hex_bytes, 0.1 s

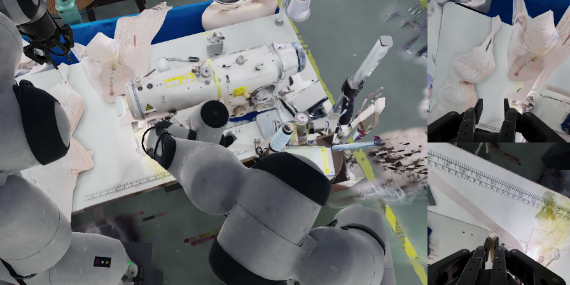R -54 1094 463, -20 95 24, -77 0 -64, 12. L -418 885 602, 10 99 -12, 80 -1 60, 40. Camera 1139, 2 93 37, 100 -2 0

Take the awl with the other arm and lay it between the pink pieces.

8C288170A7D4805785FE96A77AF7D97DA7A573C8E3
